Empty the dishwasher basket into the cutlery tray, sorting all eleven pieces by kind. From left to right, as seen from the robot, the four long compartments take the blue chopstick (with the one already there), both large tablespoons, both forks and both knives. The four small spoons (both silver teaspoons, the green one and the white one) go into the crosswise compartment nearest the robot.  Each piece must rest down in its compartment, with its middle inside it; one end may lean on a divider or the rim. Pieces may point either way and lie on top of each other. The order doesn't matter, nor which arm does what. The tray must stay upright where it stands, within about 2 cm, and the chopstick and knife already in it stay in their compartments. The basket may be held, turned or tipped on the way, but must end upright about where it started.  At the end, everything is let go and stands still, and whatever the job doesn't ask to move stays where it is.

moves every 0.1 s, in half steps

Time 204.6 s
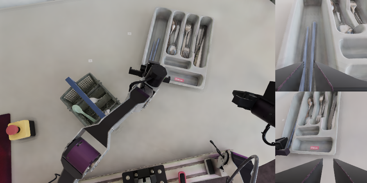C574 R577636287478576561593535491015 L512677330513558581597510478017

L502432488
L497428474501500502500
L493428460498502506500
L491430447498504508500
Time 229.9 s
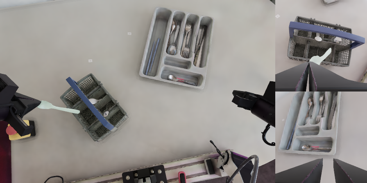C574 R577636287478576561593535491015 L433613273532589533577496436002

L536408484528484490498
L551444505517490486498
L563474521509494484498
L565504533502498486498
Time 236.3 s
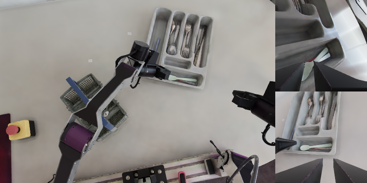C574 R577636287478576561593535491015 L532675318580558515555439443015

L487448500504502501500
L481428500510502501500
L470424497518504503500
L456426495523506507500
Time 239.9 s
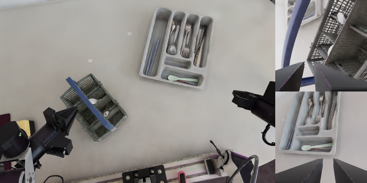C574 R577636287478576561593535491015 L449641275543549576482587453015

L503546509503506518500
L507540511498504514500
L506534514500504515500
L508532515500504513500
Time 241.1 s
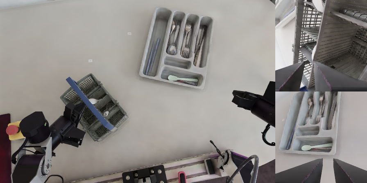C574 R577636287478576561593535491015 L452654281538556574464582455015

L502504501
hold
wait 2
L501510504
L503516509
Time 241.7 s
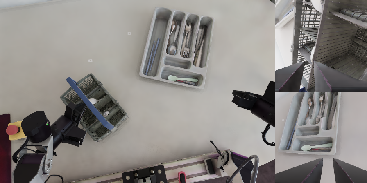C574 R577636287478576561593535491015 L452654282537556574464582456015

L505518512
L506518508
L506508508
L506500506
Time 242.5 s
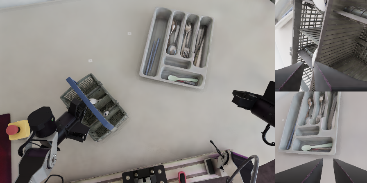C574 R577636287478576561593535491015 L454656284537557573463581455015

L505498510
L505500510
L507502512
L508504515
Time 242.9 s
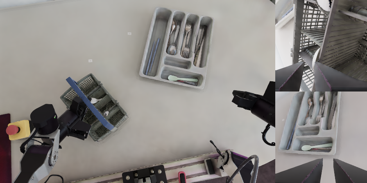C574 R577636287478576561593535491016 L455656286537557573463581455015

L505502510
L501502502
L499498502
hold
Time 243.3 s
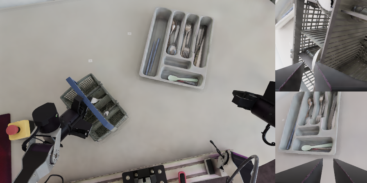C574 R577636287478576561593535491016 L455657287537558573463581455015

L499498502500498500484
L499498502500498500484
L502498501500500500494
hold
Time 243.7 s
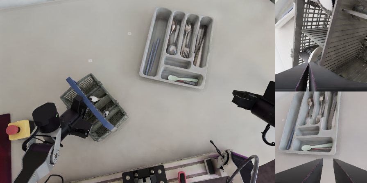C574 R577636287478576561593535491016 L455657287537558573463581455002

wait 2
L491482495502498499498
L483466488505496497498
L472446483511494497498
L465434479514490496498
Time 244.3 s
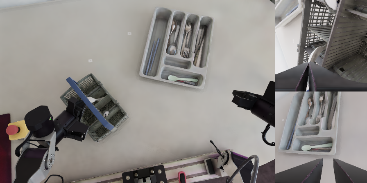C574 R577636287478576561593535491016 L453651284536555575465583456002

L458424474508488494498
L454416471504490493498
L444404470502486492498
L438400469499482491498
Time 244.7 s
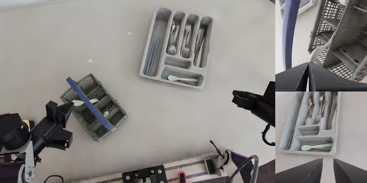C574 R577636287478576561593535491016 L444637278534554577474584452002

L437402468497480491498
L436408470497480491498
L447428475497482491498
L458444481498484493498
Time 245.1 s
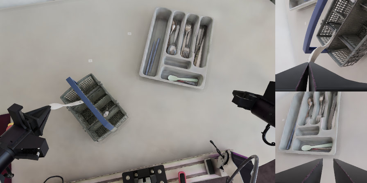C574 R577636287478576561593535491016 L434623273529555578486583446002

L476470489499490498498
L489488496
L496500499
hold
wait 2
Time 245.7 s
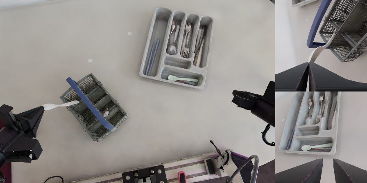C574 R577636287478576561593535491016 L432620272527555579488583446002

hold
hold
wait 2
L492480498501494496498
L482460497502488494498
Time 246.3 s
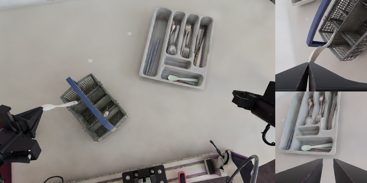C574 R577636287478576561593535491016 L431618272525555579490583445002

L478430504502480488498
L481414509501476482498
L501428532496482478498
L521452548491488474498
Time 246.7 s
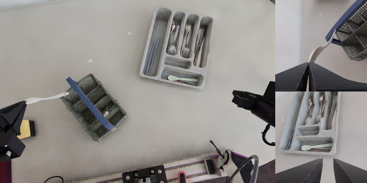C574 R577636287478576561593535491016 L428605274521553582511582444002

L543488559485500474498
L551510558482506476498
L556524555481508480498
L558530551481508482498
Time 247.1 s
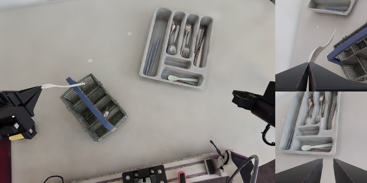C574 R577636287478576561593535491016 L438606284531558575523572435002

L561534548480508483498
L560538543479506485498
L561540540479506487498
L562540538479506487498
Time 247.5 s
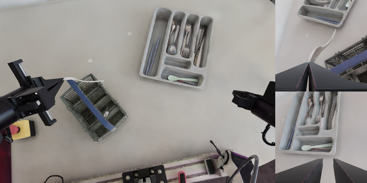C574 R577636287478576561593535491016 L448613291539564566528560425002

L562542536479506487498
L563544534480506490498
L563546532480504490498
L564546530480504490498
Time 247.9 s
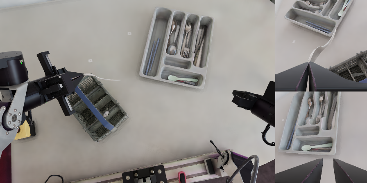C574 R577636287478576561593535491016 L459621297546569556531546417002

L564546530480504490498
L564546530480504490498
L567546529480502490498
L567546529480502490498
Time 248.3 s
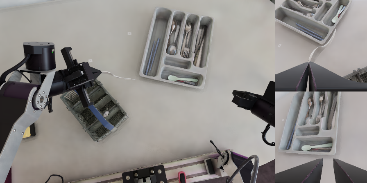C574 R577636287478576561593535491016 L470629302551572547534533412002

L567546529482502490498
L567546529482500490498
L567546527482500490498
L567546527482502490498
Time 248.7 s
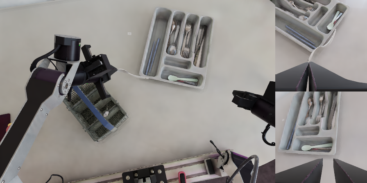C574 R577636287478576561593535491016 L482637307556574539537519409002

L565548526482500490498
L565548526482498490498
L568550525484500491498
L568548525484500491498
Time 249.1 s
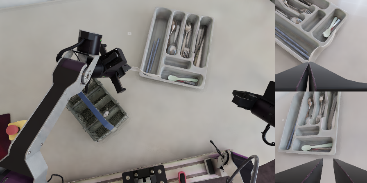C574 R577636287478576561593535491016 L493645311560574531540506409002

L566550522484500491498
L566550522486498491498
L567552520486498491498
L568552517486500491498
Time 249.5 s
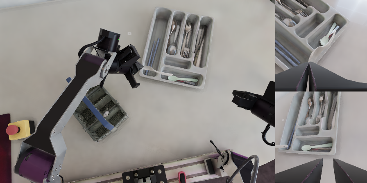C574 R577636287478576561593535491016 L504653315564573526543495410002

L567554514488500490498
L567554514488498490498
L564556509488498490498
L565556507488500490498
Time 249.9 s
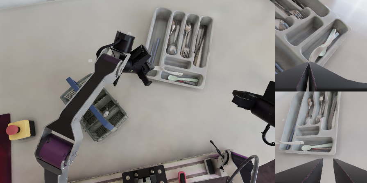C574 R577636287478576561593535491016 L515662318568570522544485412002

L564558503488500490498
L559554499490500491498
L543540496494500494498
L535534494495502494498
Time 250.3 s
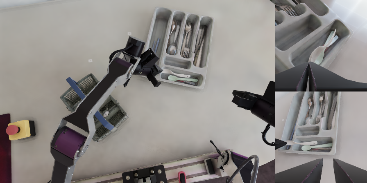C574 R577636287478576561593535491016 L524671319571567519544477413002

L533528495495502494498
L531526495495500494498
L527524494495500494498
L523518494
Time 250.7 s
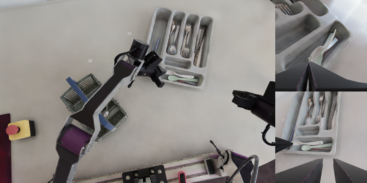C574 R577636287478576561593535491016 L528674318574565517544474414002

L519516493
L519516493497502497498
L519514493
L518514495
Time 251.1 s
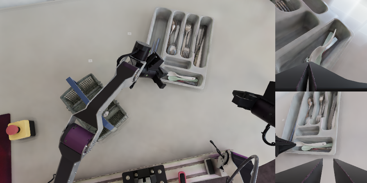C574 R577636287478576561593535491016 L530677318574565516543472414002

L516512495497502497498
L514508496
L509506497
L507502498
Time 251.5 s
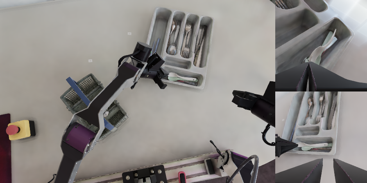C574 R577636287478576561593535491016 L532678318575564515542470414002

L507500496
L507500496
L507500496
L505502497
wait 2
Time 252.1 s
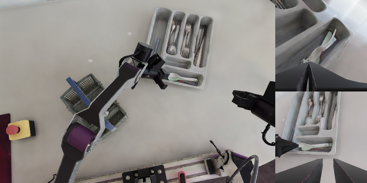C574 R577636287478576561593535491016 L532678317575564515542470414002

hold
hold
hold
R486498504497496503500 L500500500500500500515
R474496509493494508500 L500500500500500500515
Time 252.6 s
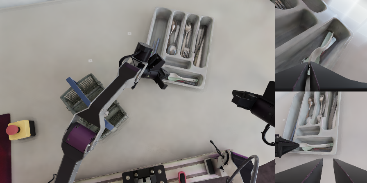C574 R576636287476576561593536491016 L532678317575564515542470414009

R454496515490490514500 L498484499500500500511
R438498519487488515500 L496468499
R428502522489486515500 L487452502500498500500
R428504522491488516500 L479438508502496501500
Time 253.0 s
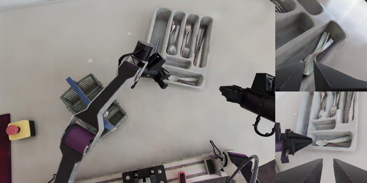C574 R565636290464577553589546493016 L532674316575565514542469415015

R427508520491490514500 L467438513502492501500
R426510517491492514500 L455442518502488501500
R425512513490492512500 L442446520500486500500
R426516509490494512500 L434450517499486502500
